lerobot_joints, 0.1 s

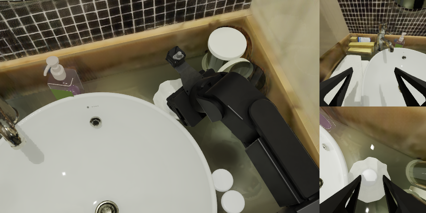R joints -31 9 10 -65 -14 16 60, 588 -168 39, 53 21 -82, 37 -93 0, 52. L joints -1 -6 2 114 6 1 -43, 442 241 160, 93 2 -36, 2 -100 0, 99. Camera 315 -12 622, 42 -16 -89, -36 -93 0
{"right_j1.pos": -31.2, "right_j2.pos": 8.7, "right_j3.pos": 10.4, "right_j4.pos": -64.9, "right_j5.pos": -13.9, "right_j6.pos": 15.7, "right_j7.pos": 60.0, "right_grip.pos": 52, "left_j1.pos": -1.3, "left_j2.pos": -6.1, "left_j3.pos": 2.1, "left_j4.pos": 113.7, "left_j5.pos": 6.1, "left_j6.pos": 0.9, "left_j7.pos": -43.3, "left_grip.pos": 99}

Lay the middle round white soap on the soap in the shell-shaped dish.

{"right_j1.pos": -30.9, "right_j2.pos": 8.7, "right_j3.pos": 9.7, "right_j4.pos": -68.4, "right_j5.pos": -14.5, "right_j6.pos": 15.3, "right_j7.pos": 63.6, "right_grip.pos": 59, "left_j1.pos": -1.3, "left_j2.pos": -6.1, "left_j3.pos": 2.1, "left_j4.pos": 113.7, "left_j5.pos": 6.1, "left_j6.pos": 0.9, "left_j7.pos": -43.3, "left_grip.pos": 99}
